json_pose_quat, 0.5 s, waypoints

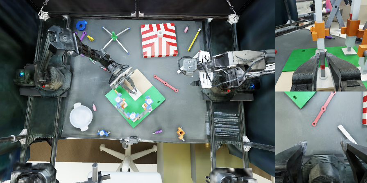R -8 -260 207, 0 33 -95, 100 1 0, 61. L -62 3 76, -73 -69 1, -69 73 -1, 10. Camera -218 -22 935, 18 1 -98, 3 -100 0
{"right": {"position": [-0.008, -0.260, 0.207], "rotation": [0.115, -0.695, -0.700, -0.118], "gripper": 0.061}, "left": {"position": [-0.062, 0.003, 0.076], "rotation": [0.657, 0.256, -0.657, 0.267], "gripper": 0.010}}

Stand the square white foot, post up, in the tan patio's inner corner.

{"left": {"position": [-0.065, 0.005, 0.075], "rotation": [0.660, 0.258, -0.655, 0.263], "gripper": 0.029}}
